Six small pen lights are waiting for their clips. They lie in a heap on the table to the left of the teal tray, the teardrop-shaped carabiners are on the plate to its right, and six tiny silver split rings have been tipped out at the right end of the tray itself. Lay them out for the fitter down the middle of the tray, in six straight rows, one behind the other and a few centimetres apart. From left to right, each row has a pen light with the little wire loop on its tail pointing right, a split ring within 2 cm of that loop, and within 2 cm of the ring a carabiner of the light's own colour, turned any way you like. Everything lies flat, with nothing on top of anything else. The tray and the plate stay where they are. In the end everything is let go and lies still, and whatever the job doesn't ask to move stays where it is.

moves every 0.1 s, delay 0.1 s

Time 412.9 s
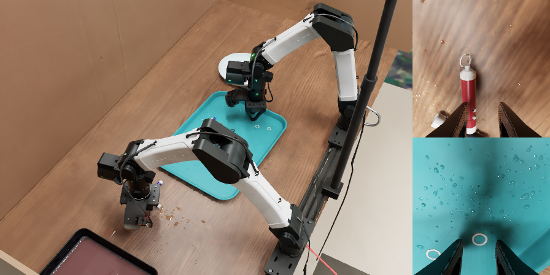C548 R540776518501600500500500600031 L453774421498600501400498504027

R502505499500504500500 L512511497499500495500
R502505499500504500500 L512511497499500496500
R502505499500503500500 L512511497499500496500
R502505499499503499500 L512511497499500495500
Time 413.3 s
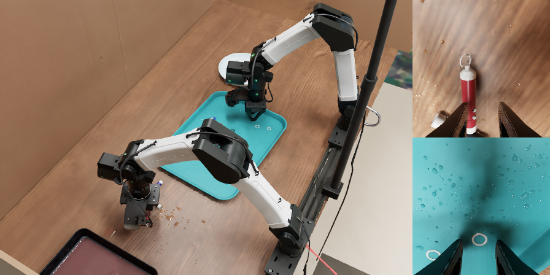C548 R540776518501600500501500600031 L453774421498600501400498504027

R502505499499503500500 L512511497499500495500
R502505499500503500500 L512511497499500496500
R502505499500503500500 L512511497499500496500
R502505499500503499500 L512511497499500495500
R502502500500503499500 L512511497499500495500
R502499500500503500500 L512511497499500496500
R502499500500503500494 L512511497499500496500
R502499499499503500494 L512511497499500495500
R502499500500503500487 L512511497499500495500
R501499501501503500487 L512511497499500496500
R501499502501503500489 L512511497499500496500
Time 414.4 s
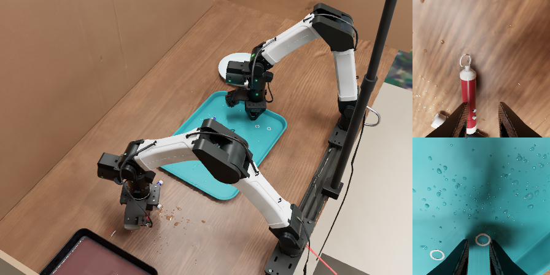C548 R540776517501600498502502600014 L453774421498600501400498504027

R501499503502502500494 L512511497499500495500
R502499503502502499500 L512511497499500495500
R502499503 L512511497499500496500
R501499503 L512511497499500496500
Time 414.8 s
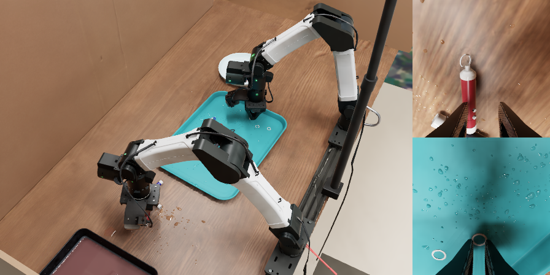C548 R540776517501600498503502600012 L453774421498600501400498504027

R500499503502501500505 L512511497499500495500
R500499503 L512511497499500495500
R501499503 L512511497499500496500
R501499503 L512511497499500496500
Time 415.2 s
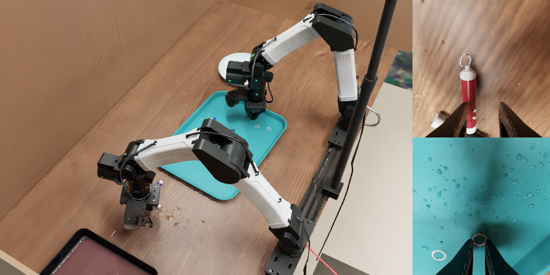C548 R540776517501600498503502600012 L453774421498600501400498504027

R501499503 L512511497499500495500
R501499502 L512511497499500495500
R501499502 L512511497499500496500
R501499503 L512511497499500496500
R493480505503501504500 L505489499500500499500
R484460506504501508500 L497467501501500503500
R479455499503503509500 L496455501501500504500
R469454491502504512500 L492446502502500506500
R467467476500506509500 L493453502502500507500
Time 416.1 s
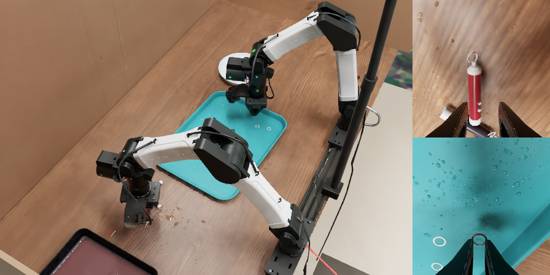C548 R538769518500600501506499600012 L454769421501600500400501504027

R468480465499507506500 L494462502502500507500
R468487462498509505500 L496471502502500506500
R471495461498510503500 L498476501501500505500
R473498460497511501500 L497477501501500505500
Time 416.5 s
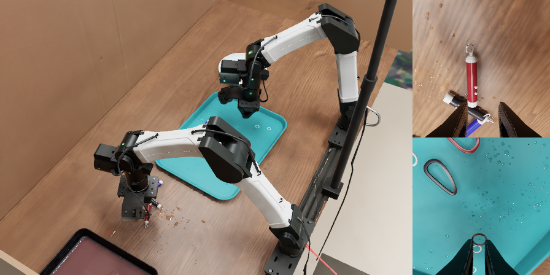C548 R531767506498600501510499599012 L453765421499600501400499504027

R472497459497511501500 L497477502501500505500
R476494471498509503500 L497477502501500505500
R476492470498510503500 L498480501501500504500
R474491466497511503500 L498485502501500503500
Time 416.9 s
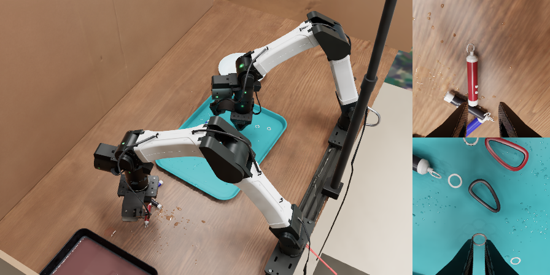C548 R526768496500600501518499598012 L453763421498600501400498504027

R475492469497509504500 L498492501
R484501478498510503500 L501500501
R490509487498511502500 L501504501500500498500
R496515491498511500500 L502504501
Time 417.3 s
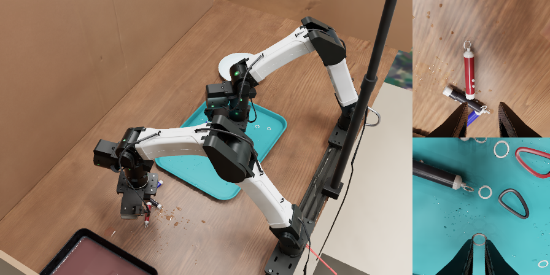C548 R523770490500600501527499596012 L453761421497600502400497504027

R503519493498509498500 L501504501
R506514495498506497500 L501505501
R504508495498503498500 L501504501
R499502494 L501505501
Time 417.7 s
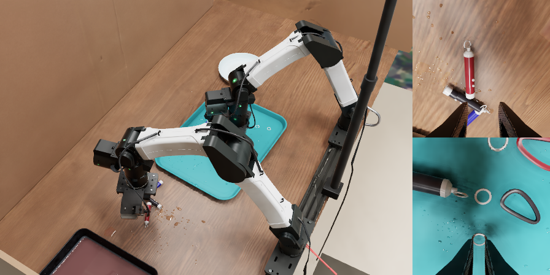C548 R524775490503600502534498594012 L453761421497600502400496504027

R498500494 L501505501
R498500494498500501514 L501505501
R498500494498500501511 L502505501
R494485493498500503506 L502506501
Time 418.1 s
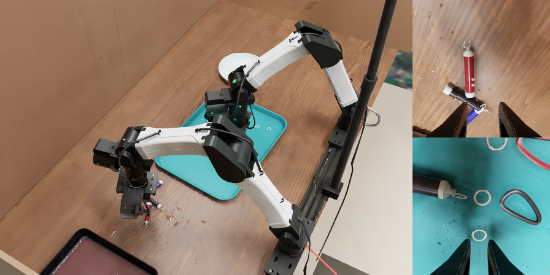C548 R523775489502600501535498594024 L452760421496600502400496504027

R490471493498500505500 L502506501
R483458494498500509500 L501505501
R479459495497500510500 L501503501
R482452500497502510500
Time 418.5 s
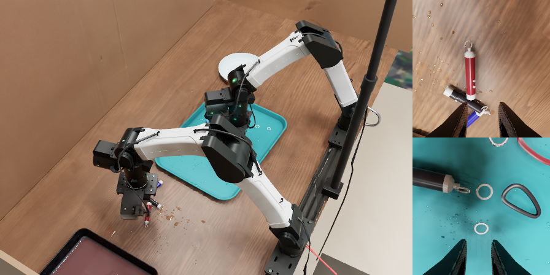C548 R523771489502600501535498594023 L453762421498600501400498504027

R488447505498505508500
R491454520498508508512
R489462532498510510512
R492471537499510508506
